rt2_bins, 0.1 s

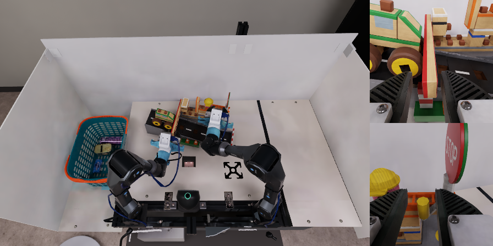R 440 -113 175, 96 -24 -17, -24 -97 1, 35. L 360 120 88, 94 -22 -27, -23 -97 -1, 34. Camera -196 35 1006, 56 2 -83, 0 -100 -2

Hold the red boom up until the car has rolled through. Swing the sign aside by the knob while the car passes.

0 128 128 128 128 128 128 164 128 128 128 128 128 128 162
